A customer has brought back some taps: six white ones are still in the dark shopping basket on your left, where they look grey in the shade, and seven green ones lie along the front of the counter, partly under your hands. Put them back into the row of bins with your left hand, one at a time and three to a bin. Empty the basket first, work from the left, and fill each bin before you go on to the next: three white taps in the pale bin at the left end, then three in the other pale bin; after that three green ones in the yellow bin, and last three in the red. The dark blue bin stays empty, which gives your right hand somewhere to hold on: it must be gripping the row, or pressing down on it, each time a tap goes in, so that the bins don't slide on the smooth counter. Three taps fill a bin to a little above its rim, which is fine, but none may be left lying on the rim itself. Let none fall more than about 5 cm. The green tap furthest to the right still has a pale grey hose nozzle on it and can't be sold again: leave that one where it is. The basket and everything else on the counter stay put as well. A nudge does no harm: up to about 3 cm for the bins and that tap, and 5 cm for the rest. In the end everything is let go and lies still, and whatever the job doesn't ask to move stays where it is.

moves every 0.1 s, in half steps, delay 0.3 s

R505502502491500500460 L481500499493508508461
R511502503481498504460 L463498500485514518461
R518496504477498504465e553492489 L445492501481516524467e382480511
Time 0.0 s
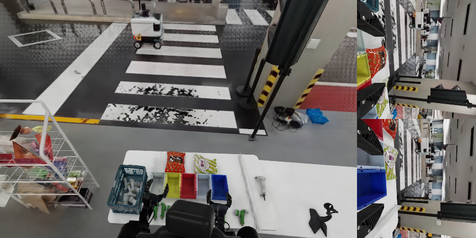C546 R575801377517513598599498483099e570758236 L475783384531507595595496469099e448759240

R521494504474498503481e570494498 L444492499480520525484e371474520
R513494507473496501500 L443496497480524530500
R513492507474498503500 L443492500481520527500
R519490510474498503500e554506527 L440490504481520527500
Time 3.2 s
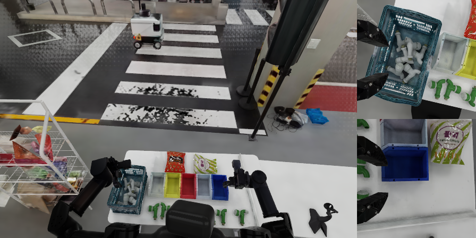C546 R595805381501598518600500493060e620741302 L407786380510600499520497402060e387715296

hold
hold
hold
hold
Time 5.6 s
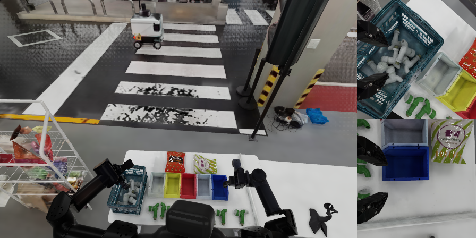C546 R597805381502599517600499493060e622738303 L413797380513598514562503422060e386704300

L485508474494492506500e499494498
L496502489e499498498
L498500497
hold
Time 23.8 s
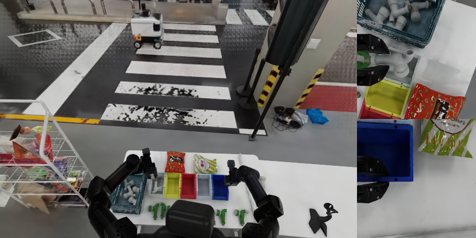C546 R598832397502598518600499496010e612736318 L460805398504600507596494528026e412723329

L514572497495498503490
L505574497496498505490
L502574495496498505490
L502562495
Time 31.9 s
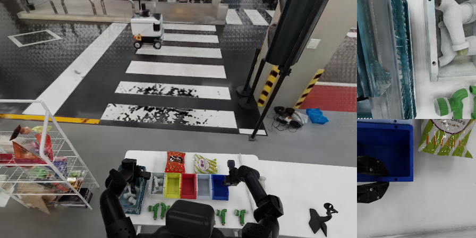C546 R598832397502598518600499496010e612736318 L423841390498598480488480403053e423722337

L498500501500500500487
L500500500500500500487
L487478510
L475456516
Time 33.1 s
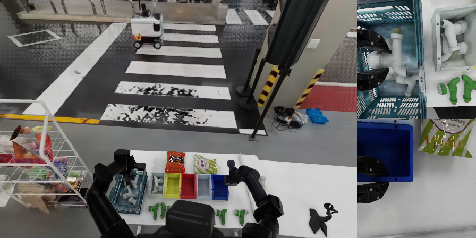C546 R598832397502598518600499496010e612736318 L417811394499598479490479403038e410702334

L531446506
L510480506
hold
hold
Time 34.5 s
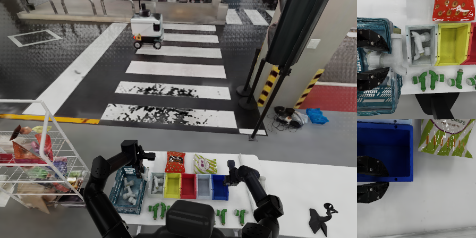C546 R598832397502598518600499496010e612736318 L443795396508597476493476403038e413694338

L555546504497498495490
L542558502497498495490
L536564503496500493490
L523570501496498493490
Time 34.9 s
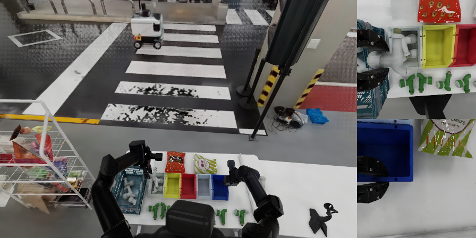C546 R598832397502598518600499496010e612736318 L455801397512596474492475403038e421699342

L516572500497498495490
L507572501497498495490
L504572500497498495490
L499562498
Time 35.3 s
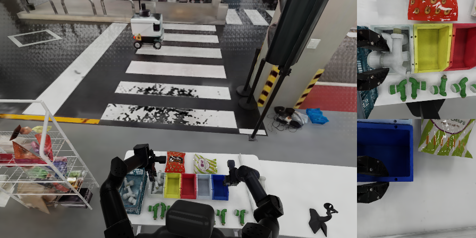C546 R598832397502598518600499496010e612736318 L461814397517595472491474404038e429709344

L499550498
L500524500500500500516
L497506499500500500516
L499496503500500500513
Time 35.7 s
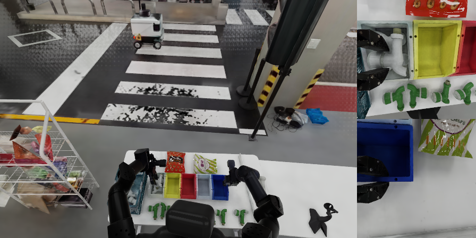C546 R598832397502598518600499496010e612736318 L462826397519594471491473404038e435718344

L499494503502500499505
L501476511502500499523
L501458513500500500522
L504436516505496502517
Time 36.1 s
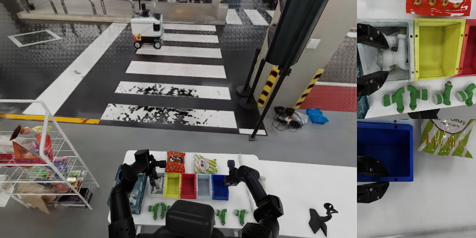C546 R598832397502598518600499496010e612736318 L461827397519594471491473404052e436719344

L503426514509490504506
L495418507511488503500
L489420501511488503500
L462422498512486505500
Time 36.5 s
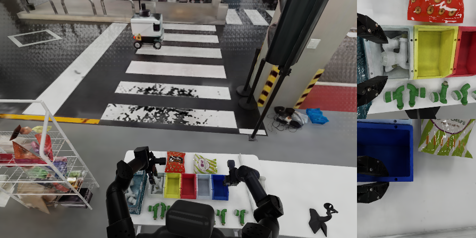C546 R598832397502598518600499496010e612736318 L460816400519595475496475403075e429711343

L449424499512488505500
L442434498511488503500
L446442498510490501500
L469468499505494502500
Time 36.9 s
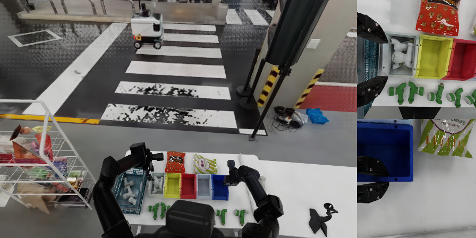C546 R598832397502598518600499496010e612736318 L453801400518597484507483402075e417699339

L491488500
hold
hold
hold
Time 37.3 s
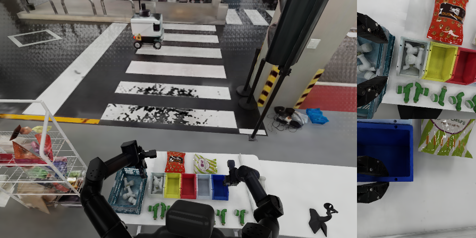C546 R598832397502598518600499496010e612736318 L446793399517598489512487402075e409693334

hold
L478510501504496503486
L458522498508490502486
L446530494508488502489
L446536489508488502500
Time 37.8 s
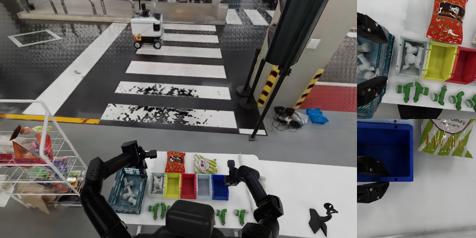C546 R598832397502598518600499496010e612736318 L445794400517598491513489402072e407693333

L447536491508488502500
L446536489508488502500
L447536491508488502500
L447536491507488501500
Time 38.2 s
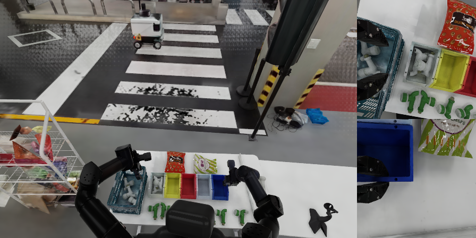C546 R598832397502598518600499496010e612736318 L434800399515599500523496403061e402695328

L448536493509488500500
L445536492509486500500
L468522493504492500500
L472518495503494501500
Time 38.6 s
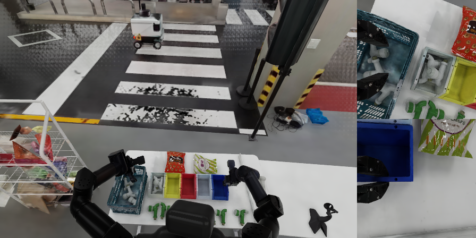C546 R598832397502598518600499496010e612736318 L422806399514599509531504405061e398698323

L470518500506492499500
L465522494504490500500
L478514494
L487512498503498501500
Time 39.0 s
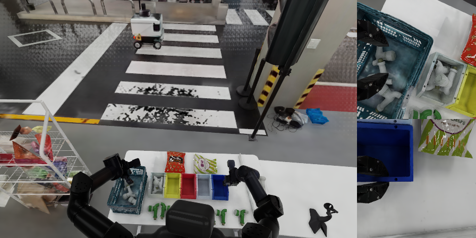C546 R598832397502598518600499496010e612736318 L415810398513598514537508407061e396700320

L484512500504496500500
L482514496
L485512497502496499500
L487510498
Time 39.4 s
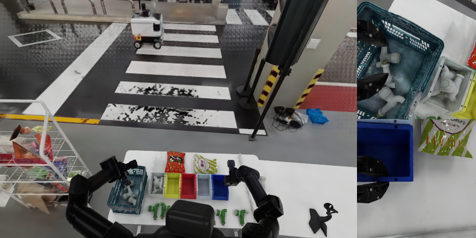C546 R598832397502598518600499496010e612736318 L411813398512598517539511409061e394701318

L486510496502496499500
L487510498
L489510497502498499500
L495506498
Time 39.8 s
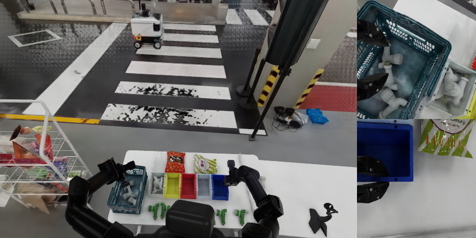C546 R598832397502598518600499496010e612736318 L409814398512598518541512410061e394702317

L498502497
L500502500
hold
hold
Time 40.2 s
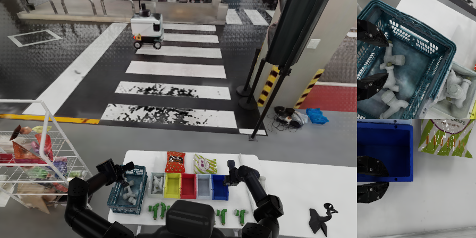C546 R598832397502598518600499496010e612736318 L407816397512597519542513410061e393703316

hold
hold
L513518507499500503500
L522538515500500504500
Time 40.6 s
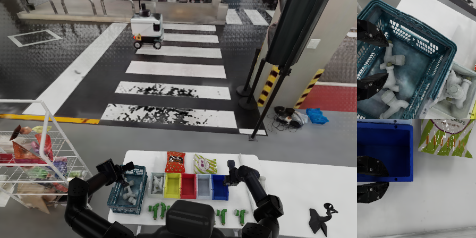C546 R598832397502598518600499496010e612736318 L407816397512597519542512410061e394703318

L527554515498500505500
L517560514498498505500
L511562512499498507500
L503564510499498507500
L498558505
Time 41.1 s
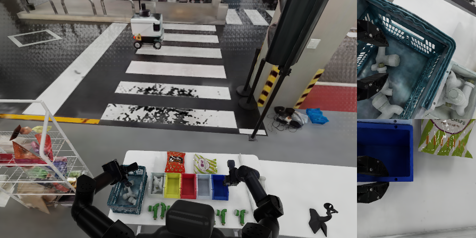C546 R598832397502598518600499496010e612736318 L412825401509598519542514410061e400708323

L493552504500500504500
L490544503
L497538502
L496520500498498501463
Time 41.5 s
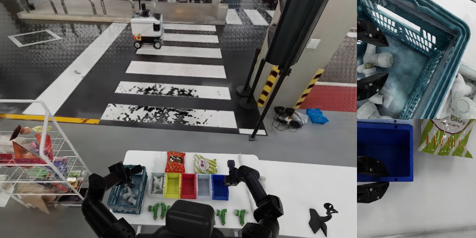C546 R598832397502598518600499496010e612736318 L413836403505598520542516411061e406715328

L497506499498498501463
L498500501500500500473
L498500501500500500486
L498500501500500500486
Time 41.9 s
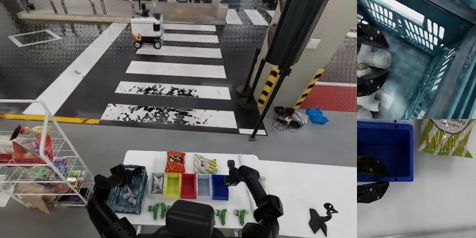C546 R598832397502598518600499496010e612736318 L412841403505598519542515411039e410719329

L498500501500500500486
L509480500
L518462499
L530432504
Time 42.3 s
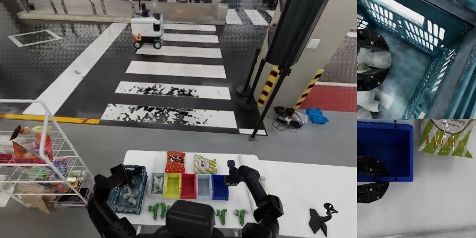C546 R598832397502598518600499496010e612736318 L412841403505598519542515411039e409718329

L534414504
L525400507
L513396507
L510394506503502496490
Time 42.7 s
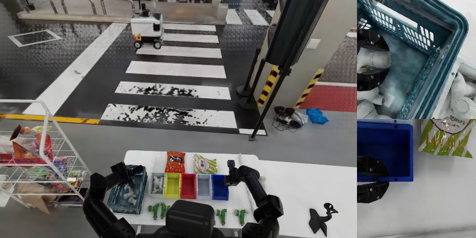C546 R598832397502598518600499496010e612736318 L416830402504598518543515411039e405711327

L517396506503504494490
L530410504502504492490
L540422503502504492490
L531454501502504495490
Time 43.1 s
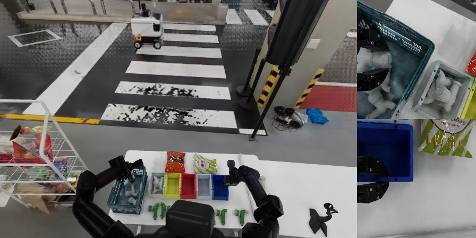C546 R598832397502598518600499496010e612736318 L419810402507598518542514410039e398701323

L512482505
hold
hold
hold
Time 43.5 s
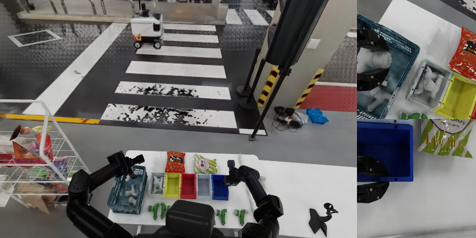C546 R598832397502598518600499496010e612736318 L424801402511598519541513410039e396696321

L504466500501500497490
L511436499502502495490
L532432505503504494490
L554446502503504494490
L569468496502504492490
L574482497502504492490
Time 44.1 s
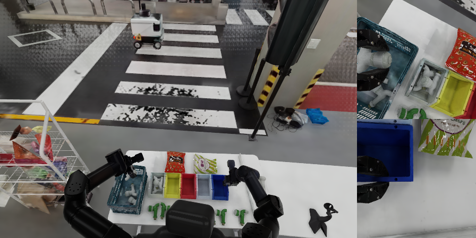C546 R598832397502598518600499496010e612736318 L426792402514597519540512409039e395694319

L575496495502504492490
L574504493501506493490
L573510491500506491490
L574510493501504490490
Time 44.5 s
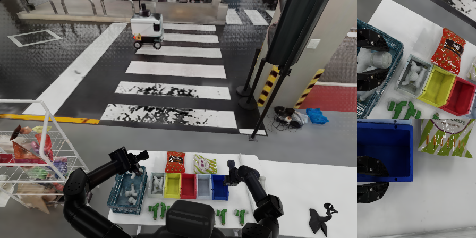C546 R598832397502598518600499496010e612736318 L441788401520596521539511409039e396693321

L573510491501504493490
L575510490501504493490
L575508490502504492490
L572510489500504491490
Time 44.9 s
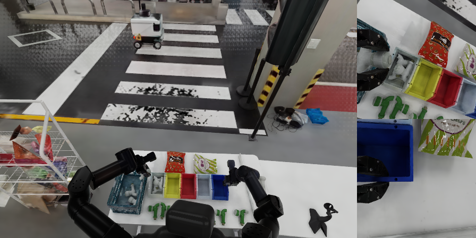C546 R598832397502598518600499496010e612736318 L455790400526594520537510408039e399694324

L575510490500504491490
L572510494502504492490
L572510494502504492490
L574510493500504491490
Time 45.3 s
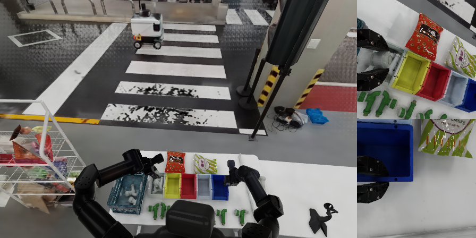C546 R598832397502598518600499496010e612736318 L470791398532593520536508407039e403697329

L574510493500504491490
L572510494502502492490
L573510491502504492490
L573510491502504492490
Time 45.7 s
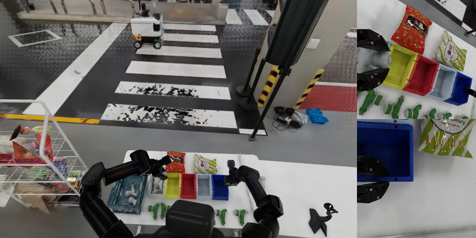C546 R598832397502598518600499496010e612736318 L484793397537590520534507406039e408700333

L571510492502502492490
L571510492500502491490
L571510492500504491490
L570510495502504492490
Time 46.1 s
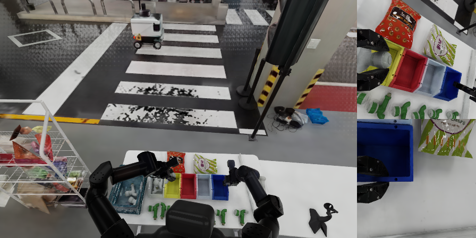C546 R598832397502598518600499496010e612736318 L499795396543588521532507406039e413704337

L571510492502502492490
L573510491500502491490
L573510491500502491490
L570510495502502492490
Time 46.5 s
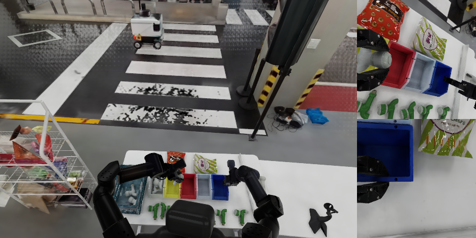C546 R598832397502598518600499496010e612736318 L513797395548585521530507405039e420708340

L571510492502502492490
L572510494502502492490
L572512494502502492490
L570512493502502492490
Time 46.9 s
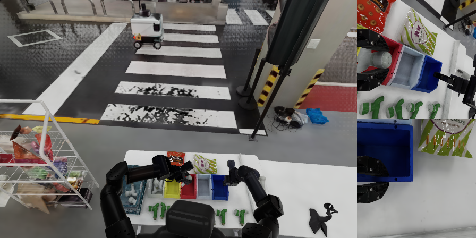C546 R598832397502598518600499496010e612736318 L528799393553582521529506405039e428713343

L569518491502502492490
L568522494502502492490
L563534494501502493490
L557542496501502493490
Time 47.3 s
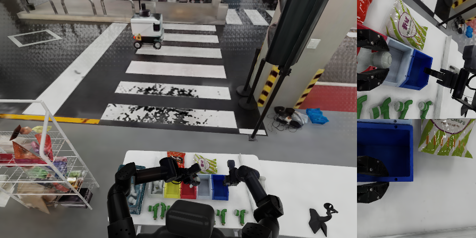C546 R598832397502598518600499496010e612736318 L543802392558578522528506404039e437718344

L544556493501502493490
L533564493501502493490
L518572495502502495490
L507576496500500496490
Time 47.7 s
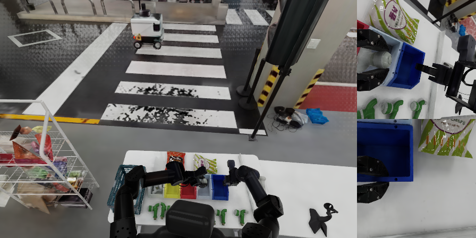C546 R598832397502598518600499496010e612736318 L555809391564574522526506404039e446725343

L498578497
L496578497
L498564497
L498550497
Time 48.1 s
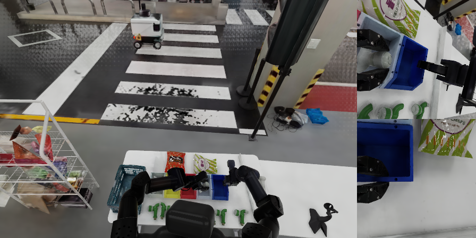C546 R598832397502598518600499496010e612736318 L557823391566572522525506403039e452733340

L497526499500500500515
L500508500500500500515
L500496500500500500513
L502494499500500500505
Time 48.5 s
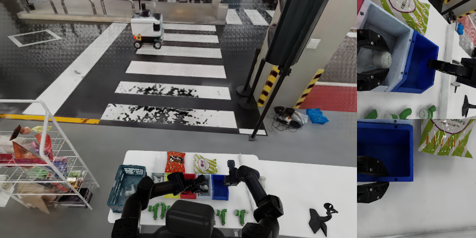C546 R598832397502598518600499496010e612736318 L557833390566572522526505403040e457737337

L502474499
L502454499
L503432501500502504522
L503424498500502509522e478464522
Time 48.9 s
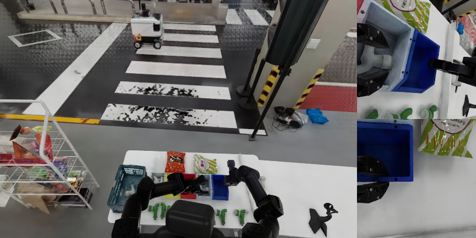C546 R598832397502598518600499496010e612736318 L557832390566572521526505404053e456736337

L486416503502504512516e470456524
L468418504501504513506
L455422509502502515500
L456426507501502513500
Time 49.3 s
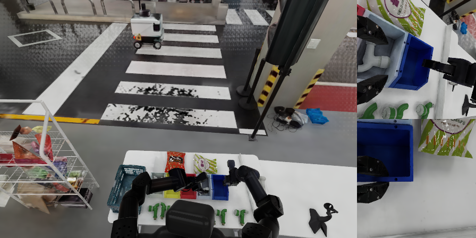C546 R598832397502598518600499496010e612736318 L555819389561577520524506403073e450729341

L477456504499502507500
L496482505
L502500495
hold
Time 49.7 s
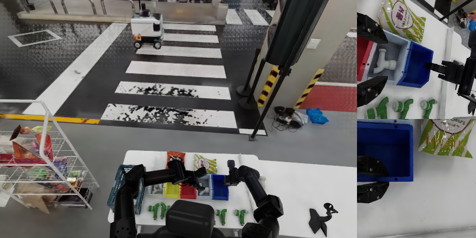C546 R598832397502598518600499496010e612736318 L547806391554582520523509403074e445721345

hold
hold
hold
L473496497502504503492
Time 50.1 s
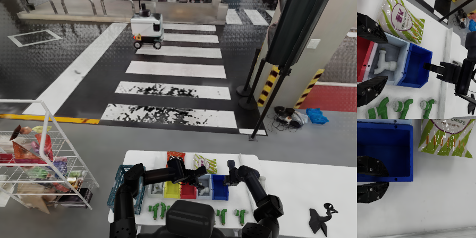C546 R598832397502598518600499496010e612736318 L547806391554582520523508403074e443720345

L445492492504508507492
L426492495505510509493
L431492491505510509500
L431494491505510509500
L431494491505510509500
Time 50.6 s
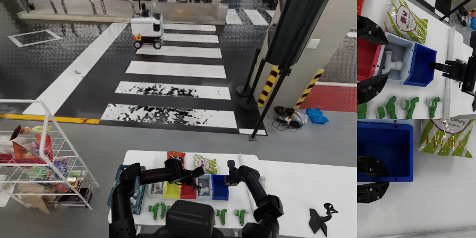C546 R598832397502598518600499496010e612736318 L538805389552584518518510402067e437717344

L427494493505510509500
L431492491504512507500
L429492492504510507500
L429494492503510510500
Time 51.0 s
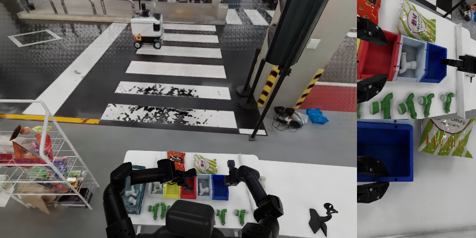C546 R598832397502598518600499496010e612736318 L523804387547586517510514402066e427712342

L431494491503510510500
L432494492504510507500
L429494492504510507500
L428494490502510508500
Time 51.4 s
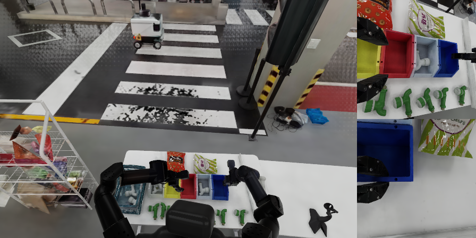C546 R598832397502598518600499496010e612736318 L509803385543589516501517401066e417707339

L431494491502510508500
L429494492505510509500
L429494492504510507500
L430494489502510508500
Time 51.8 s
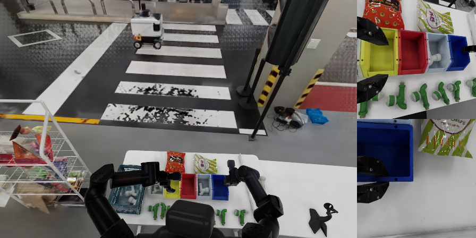C546 R598832397502598518600499496010e612736318 L494802383539591514493518402066e408702333

L429494492502510508500
L431494491502512508500
L427496493502510508500
L429494492502510508500
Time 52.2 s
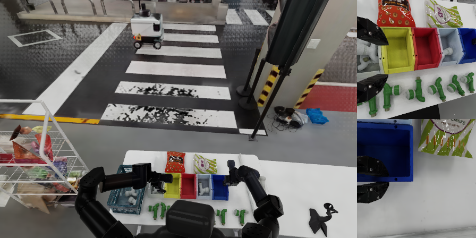C546 R598832397502598518600499496010e612736318 L480802381535593513484520403066e401699326

L429494492502510508500
L429494492502510508500
L428494490501508506500
L427494493501508506500
